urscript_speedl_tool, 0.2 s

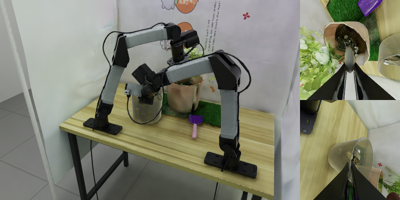R -35 522 1001, -27 65 71, 12 -71 69, 7. L 155 431 1131, 20 87 46, -74 44 -51, 20. Camera 676, 0 47 88, 100 0 0

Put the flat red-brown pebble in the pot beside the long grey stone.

speedl(in_tool([0.000, 0.000, 0.000, 0.00, 0.00, 0.00]), a=5) # right
rq_move(252) # right
speedl(in_tool([0.001, 0.000, 0.005, -0.02, 0.02, 0.39]), a=5) # left
rq_move(218) # left
